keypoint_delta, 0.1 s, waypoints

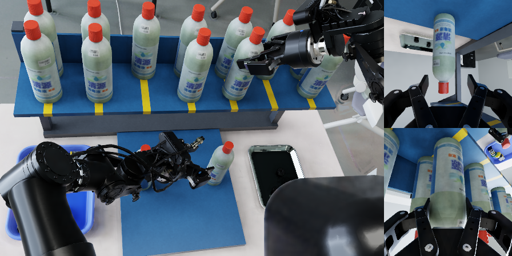R 220 528 572, -58 69 43, -59 0 -80, 58. L 172 807 458, 72 50 49, -56 0 83, 72. Camera 994, 14 82 56, 99 -17 0

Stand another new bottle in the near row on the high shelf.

R500504503491500488507499511 L504504500498499503503499495
